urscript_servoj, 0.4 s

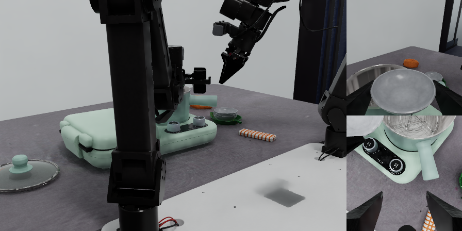R joints 39 71 67 -60 3 3, 233 -130 187, 36 24 -90, 57 -82 1, 60. L joints -49 86 28 58 -5 2, 287 -10 194, 70 -71 -3, -71 -70 1, 78. Camera -440 593 361, 75 -61 -27, -63 -78 0
servoj([0.6825, 1.2367, 1.1722, -1.0391, 0.0465, 0.0483]) # right
rq_move(82) # right
servoj([-0.8628, 1.5064, 0.4906, 1.0172, -0.0803, 0.0283]) # left
rq_move(29) # left

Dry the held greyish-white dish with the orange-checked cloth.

servoj([0.6083, 0.9949, 0.9011, -0.9096, 0.0748, 0.0771]) # right
rq_move(85) # right
servoj([-0.8627, 1.5073, 0.4906, 1.0172, -0.0748, 0.0274]) # left
rq_move(66) # left
